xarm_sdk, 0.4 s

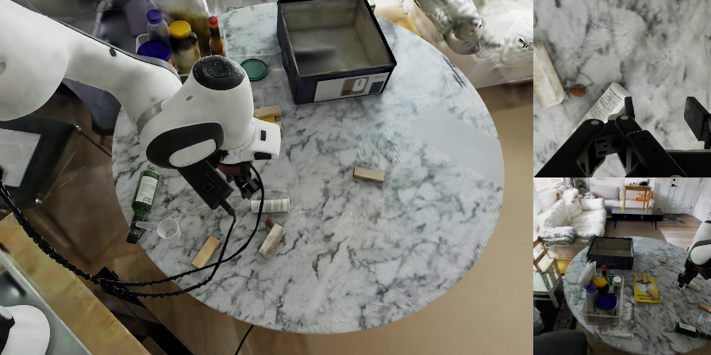R 516 -133 87, -2 -2 -100, 15 99 -2, 50. Camera 300 -388 774, 35 29 -89, 64 -77 1
arm.set_servo_cartesian([516.3, -133.0, 86.6, -178.8, -1.1, 171.2])
arm.set_gripper_position(473)

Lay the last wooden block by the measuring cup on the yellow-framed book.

arm.set_servo_cartesian([385.6, -158.8, 87.1, -179.9, -0.3, 187.5])
arm.set_gripper_position(479)
